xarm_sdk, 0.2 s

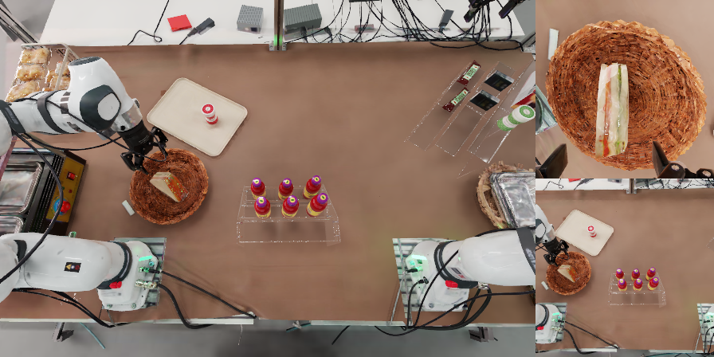R 312 -100 168, -35 -10 -93, 84 -47 -26, 88. Camera 2 -492 932, 32 2 -95, 1 -100 -2
arm.set_servo_cartesian([311.6, -100.0, 168.3, -164.5, 14.5, 64.7])
arm.set_gripper_position(850)

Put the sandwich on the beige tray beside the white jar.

arm.set_servo_cartesian([298.9, -102.3, 134.4, -165.1, 14.7, 64.1])
